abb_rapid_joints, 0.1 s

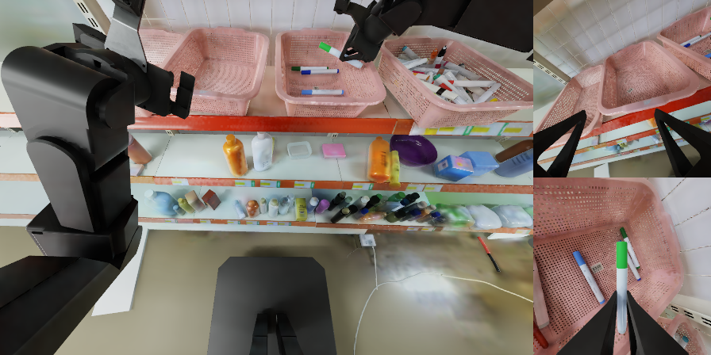R joints -89 39 91 -76 -62 21 47, 727 -180 109, 56 26 -78, 80 -43 43, 12. L joints 27 -24 -12 136 10 0 -89, 529 216 171, 93 0 -37, -15 -91 -39, 99. Torso joints 40. Base. Camera 218 26 338, 50 0 -87, 1 -100 0
T_ROB_R: MoveAbsJ [-89.4,39.1,91.2,-76.4,-61.7,21.3,47.4], vmax, fine, tool0;
T_ROB_R: g_MoveTo 12.3;
T_ROB_L: MoveAbsJ [26.5,-24.3,-11.5,135.5,9.5,0.0,-89.2], vmax, fine, tool0;
T_ROB_L: g_MoveTo 99.1;
Set_torso [40.0];
Set_base [0.0,0.0,0.0];

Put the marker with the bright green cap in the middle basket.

T_ROB_R: MoveAbsJ [-89.8,35.7,93.3,-70.4,-58.0,30.6,42.4], vmax, fine, tool0;
T_ROB_R: g_MoveTo 0.0;
